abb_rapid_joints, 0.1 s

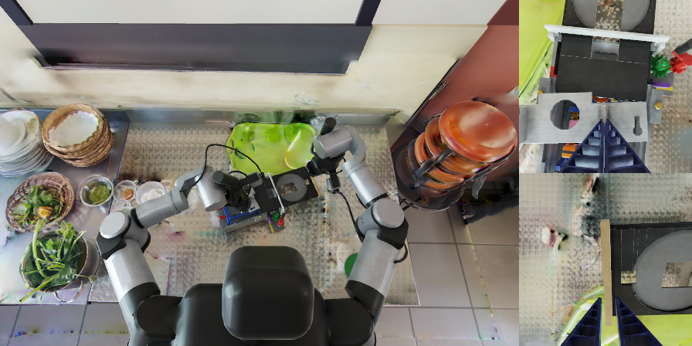R joints -84 -48 62 -55 -85 86 96, 512 -239 117, -1 0 -100, -34 94 1, 17. L joints -67 49 -51 -105 72 72 86, 412 19 125, 21 -43 -88, -89 -45 1, 4. Camera 44 -2 1171, 41 -2 -91, 0 -100 2
T_ROB_R: MoveAbsJ [-83.7,-48.5,61.8,-55.5,-84.5,86.1,96.1], vmax, fine, tool0;
T_ROB_R: g_MoveTo 16.8;
T_ROB_L: MoveAbsJ [-67.0,49.0,-50.9,-105.3,72.4,72.0,85.6], vmax, fine, tool0;
T_ROB_L: g_MoveTo 3.8;

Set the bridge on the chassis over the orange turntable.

T_ROB_R: g_MoveTo 15.9;
T_ROB_L: MoveAbsJ [-67.1,45.2,-52.9,-106.2,71.2,70.3,88.9], vmax, fine, tool0;
T_ROB_L: g_MoveTo 0.0;
